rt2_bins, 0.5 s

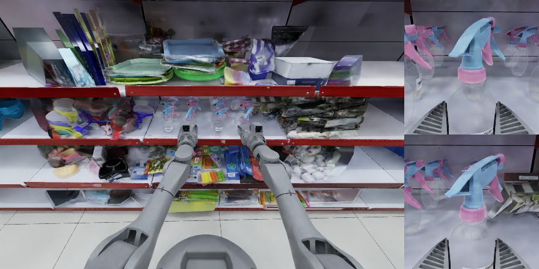R 746 -226 63, 96 2 -26, 2 -100 0, 62. L 750 101 64, 97 1 -26, 1 -100 0, 65. Camera 56 27 611, 75 0 -66, 0 -100 0

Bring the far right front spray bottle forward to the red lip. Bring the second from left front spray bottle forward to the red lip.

0 122 127 121 128 128 128 145 119 125 121 128 128 128 136
